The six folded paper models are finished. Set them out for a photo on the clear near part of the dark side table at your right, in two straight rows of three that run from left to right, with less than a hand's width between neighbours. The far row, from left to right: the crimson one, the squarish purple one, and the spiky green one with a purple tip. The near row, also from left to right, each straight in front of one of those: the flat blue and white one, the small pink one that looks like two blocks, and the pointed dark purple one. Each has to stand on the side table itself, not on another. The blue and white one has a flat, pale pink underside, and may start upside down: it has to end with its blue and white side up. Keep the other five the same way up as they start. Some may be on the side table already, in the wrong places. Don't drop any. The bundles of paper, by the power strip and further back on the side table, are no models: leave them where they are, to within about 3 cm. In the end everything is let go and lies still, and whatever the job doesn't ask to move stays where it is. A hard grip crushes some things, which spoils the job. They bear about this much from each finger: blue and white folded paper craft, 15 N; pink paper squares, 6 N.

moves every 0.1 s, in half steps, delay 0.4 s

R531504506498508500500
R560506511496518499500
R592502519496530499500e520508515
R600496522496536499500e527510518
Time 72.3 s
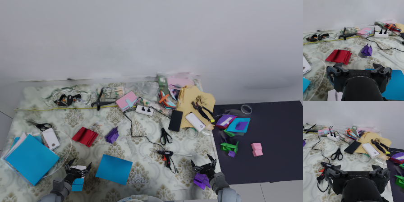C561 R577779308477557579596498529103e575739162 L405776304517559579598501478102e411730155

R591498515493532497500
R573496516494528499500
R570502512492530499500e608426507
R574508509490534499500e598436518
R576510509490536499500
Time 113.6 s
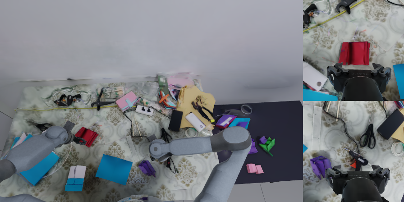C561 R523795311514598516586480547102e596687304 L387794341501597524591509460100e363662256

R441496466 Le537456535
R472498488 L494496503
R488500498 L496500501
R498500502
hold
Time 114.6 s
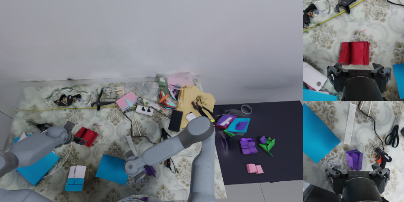C561 R498795292515598515582479553102e564689316 L387793341501597524591509460100e370653263

R504528497 L503526510
R508556497 L505550518
R514578498 L503572520
R515586504 L502578526e524546565
R515570504 L499564520e522538553
R512552502e511540494 L498546514
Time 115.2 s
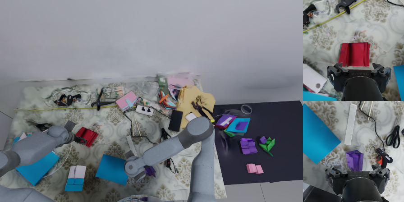C561 R497798292515598516582479553102e564691316 L388796342501597524591509460100e371654266

R507532505e511530494 L499530508
R508524501 L501522504
R505512503500500500462 L501510504500498500479
R504506501500500500462 L500504502500498500479
R503502504500500500471 L500500502500500500484
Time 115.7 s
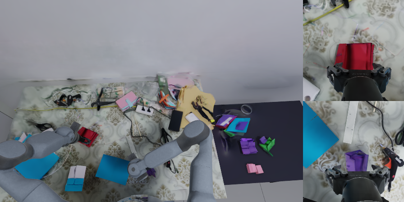C561 R500814293515598516582479554102e564701315 L388811347501597524591509460100e375663277

R502502502500500500489 L500502498500500500493
R502500502500500500493 L500502498500500500493
R502500502500500500494 L500502498500500500493
R502500502500500500494
R502486502500500500504 L502486498
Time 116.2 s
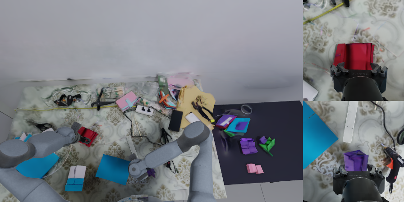C561 R500816293515598515582479554071e565703315 L388813348501597524592509461087e375664278

R502470502 L500470498
R498446502 L500448500
R496430503 L500436498
R494438503 L502444500
R496454503 L502458498
R498476500 L501480496e510478499
R498490502 L502494498e511486506
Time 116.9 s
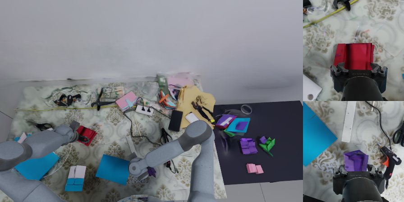C561 R501809293516598515582479553071e566700315 L388806347500597524591509461087e374660276

hold
hold
hold
hold
hold
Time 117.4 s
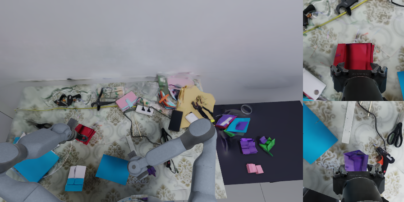C561 R501802293515598515582479554071e569694315 L388799347501597524591509461087e375655273

hold
R531502504498496500500 L517498491500506500490
R564504507498494500500 L534498483500510500490
R606504521496490499500 L558494471500520500504
R626502530494484499500e624442452 L572488465500526500500
R638498545493484497500e632432434 L587484459500534500490
R640496546492482497500 L592482454500540500490
R623498543493484497500 L596484450498544500504
R608498535493488497500e541410452 L594486450498546500500
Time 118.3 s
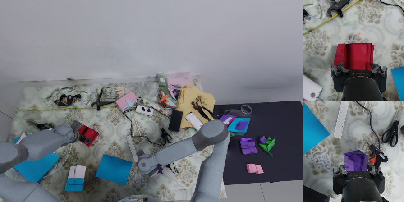C561 R514802296513598514577481560071e583690310 L397798344503597524587509452087e376652272

R596498533493486497500e485364478 L596486454500548498500
R610494547497482494500 L596486454500550498500
R621496543495480493500 L596488454498552500500
R629496540493480493500e487420469 L596490454498552500500
R638496545493478491500e495440468 L594492454500552500500e526498523
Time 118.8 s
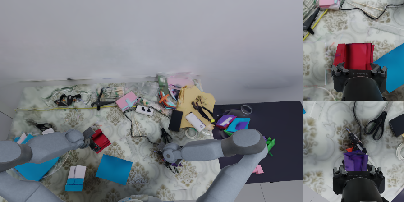C561 R541802304511599509567486572071e606676296 L417794334510597522566510426086e380646274

R646496546493476491500 L594496450500554498500e524504525
R647498541491476493500 L596496450498554498500
R649498537491476493500e483466492 L594498452498552500500
R652498533493474491500e480474501 L594500454500552500500
R656496530492472489500 L594502452500550500500e548510540
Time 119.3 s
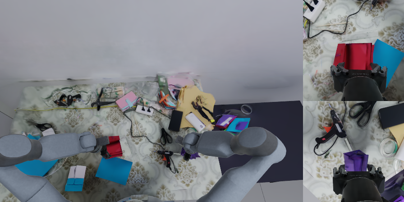C561 R572801315514599505547489587071e603651288 L445791323519597514521510403086e390642280

R653498522492474489500 L594504452500548500500e546518542
R652498520494474489500e537520478 L594506454498546500500
R653500510492476489500e556530468 L592512454498542500500
R648504505495478493500 L593518460500538498500
R650504501495478491500 L585530461500534498500e547554548
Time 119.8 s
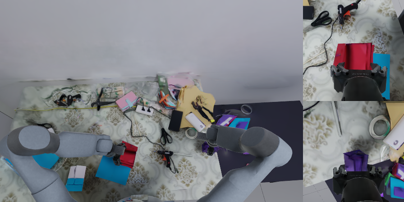C561 R608801323518598502523494597071e603646285 L470790311523597504475509404086e403642290

R652506490494480489500e553540462 L580538466502530500500e535570547
R653508482495480491500e567550446 L559552475500516500500
R644512479497484494500 L544562484500506498500
R646508473497484492500 L520562497e498580529
R648510462497484492500e551552448 L506554501e483576521
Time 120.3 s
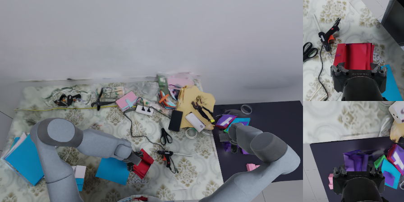C561 R644801326526597502498499600071e611652280 L492795298523597495443509418086e419650301

R646514447497492494500e559564431 L503538504
R637520444 L503526506
R632524436 L503518508
R631526426e532572455 L501516504e486530502
R617538414e530576455 L501510504500500500516e480526501
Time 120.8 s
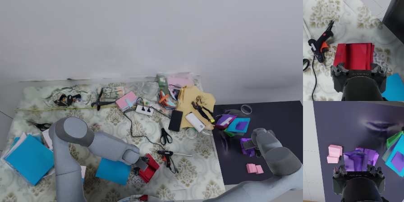C561 R680803320531595504481502598071e624664269 L499809294523597493439509421086e422667309

R604550412 L500504502500498500516
R571560433 L503500506502500500513
R545564451 L503500504500500500505
R517556477
R509542491 Le488510500
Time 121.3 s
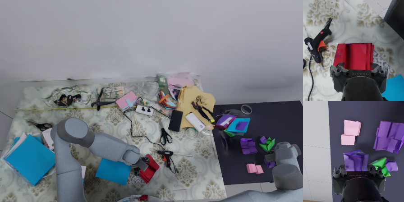C561 R709812304530595505482501598071e632680259 L499813295523597493439508421092e421672310

R503528495 Le488512500
R502518498
R502508498498498498523
R500504500498498500523
R500502500498498500517
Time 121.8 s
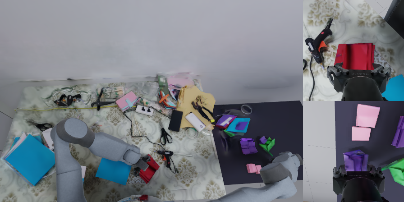C561 R716824296531595504483502598071e631693264 L500813295523597493439509421100e420673310

R500502500500500500505e503502493
Re503500493
hold
R499502494
R500500498
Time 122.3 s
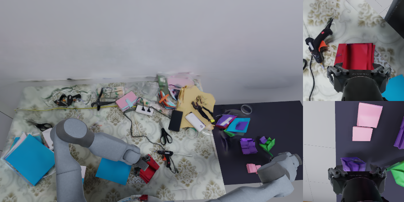C561 R717826296531595504482502598092e630696265 L500813295523597493439508421100e419674310

hold
hold
hold
hold
hold
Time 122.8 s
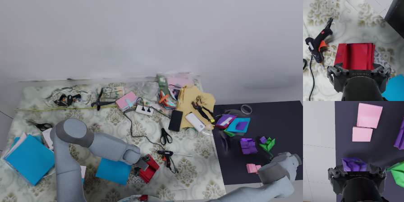C561 R716826296531595503482502598092e631696264 L500813295523597493439508421100e419674310

R499500504
R495500507
R489500510
R486500512
R485500510
R487498508
R489498506
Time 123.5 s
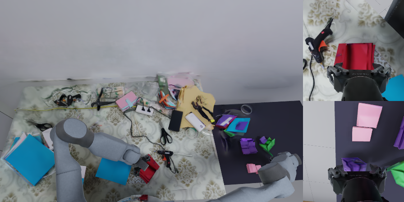C561 R716826296531595503482502598092e631695264 L500813295523597493439508421100e419674310

R491500505
R494500503
hold
hold
hold
